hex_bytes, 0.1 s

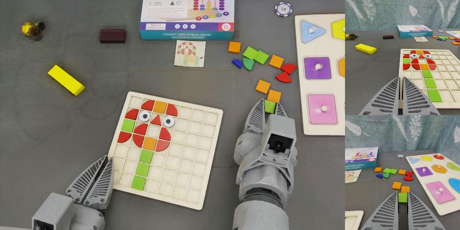R 149 598 186, 24 58 78, 96 -1 -28, 22. L -194 604 74, 20 58 79, 97 0 -25, 6. Camera 623, -9 96 28, 100 9 0

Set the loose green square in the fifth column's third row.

8067FE801800800800D99800800800800800800FB3
